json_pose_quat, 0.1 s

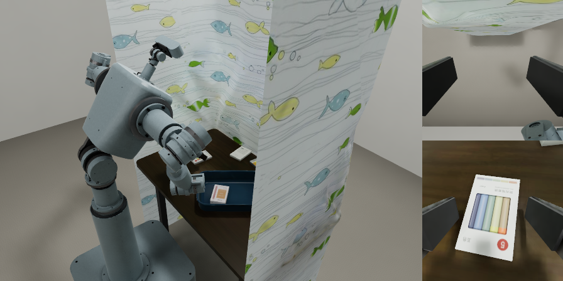R 410 150 36, 64 11 -76, 13 -99 -4, 88. L 333 473 373, 0 -3 -100, -100 0 0, 88. Camera -397 -1065 1130, 49 67 -56, 81 -59 0
{"right": {"position": [0.410, 0.150, 0.036], "rotation": [0.040, -0.938, -0.052, -0.341], "gripper": 0.088}, "left": {"position": [0.333, 0.473, 0.373], "rotation": [0.013, 0.709, -0.705, 0.010], "gripper": 0.088}}

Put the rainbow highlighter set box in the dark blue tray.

{"right": {"position": [0.413, 0.151, 0.028], "rotation": [0.043, -0.937, -0.052, -0.344]}}
